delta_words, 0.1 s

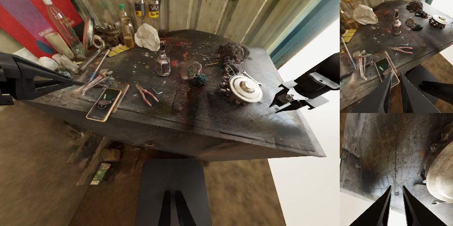R 411 309 200, 0 100 -1, -35 1 94, 25. L -265 164 189, 49 65 58, 77 0 -64, 19. Base. Camera 352, 0 86 50, 100 0 0

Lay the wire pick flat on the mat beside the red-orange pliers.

R down 1 away 1 tipaway 0 open 1 L right 0 tipaway 0 open 1 B500500500
